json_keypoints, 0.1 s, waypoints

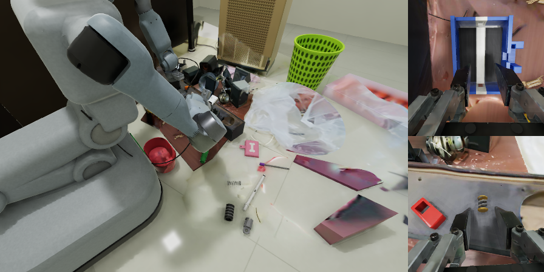R 553 11 96, 70 17 -70, 23 -97 0, 31. L 403 184 98, 2 -22 -98, -100 -7 0, 29. Camera -97 -660 893, 43 53 -74, 77 -63 0
{"right": {"points": [469.2, -9.5, 179.7, 546.9, 35.8, 96.3, 558.8, -14.1, 96.1]}, "left": {"points": [401.4, 210.2, 215.0, 378.9, 182.0, 97.9, 428.0, 185.3, 98.0]}}

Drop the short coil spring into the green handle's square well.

{"right": {"points": [470.3, -9.4, 180.8, 548.4, 35.6, 97.7, 560.3, -13.5, 97.7]}, "left": {"points": [401.4, 209.4, 214.8, 378.1, 181.7, 97.7, 428.4, 185.0, 97.8]}}
